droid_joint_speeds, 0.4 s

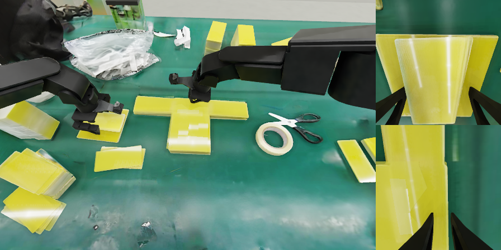R joints -71 14 103 -66 -58 23 45, 612 3 38, 16 24 -96, 99 -6 15, 23. L joints 56 -51 -80 78 36 -58 -49, 510 322 21, -1 0 -100, -100 6 1, 87. Torso joints 80. Base. Camera 220 25 525, 49 -1 -87, 3 -100 2

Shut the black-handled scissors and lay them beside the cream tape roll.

[-0.05, 0.32, 0.00, -0.22, -0.04, 0.05, 0.06, 0.69, 0.04, -0.12, 0.01, 0.25, 0.32, 0.11, -0.24, 0.12, 0.000, 0.000, 0.000, 0.000]
